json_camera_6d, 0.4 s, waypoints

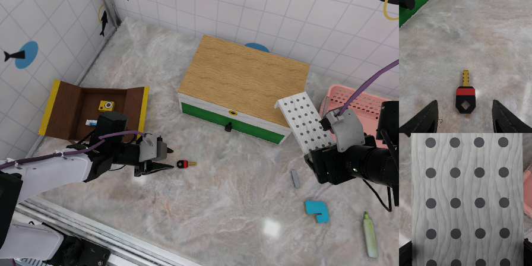R 269 45 552, -14 -5 99, 94 -31 12, 74. L -85 73 717, 86 16 48, 5 92 -39, 42. Camera 753, 0 -38 -92
{"right": {"position": [0.269, 0.045, 0.552], "rotation": [-0.296, -0.951, -0.090, 0.945, -0.305, 0.122], "gripper": 0.074}, "left": {"position": [-0.085, 0.073, 0.717], "rotation": [0.507, -0.356, -0.785, 0.050, 0.921, -0.386], "gripper": 0.042}}

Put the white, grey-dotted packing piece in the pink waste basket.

{"right": {"position": [0.438, 0.013, 0.591], "rotation": [0.155, -0.987, -0.041, 0.983, 0.158, -0.095], "gripper": 0.063}, "left": {"position": [-0.085, 0.073, 0.717], "rotation": [0.506, -0.357, -0.785, 0.050, 0.921, -0.386], "gripper": 0.042}}
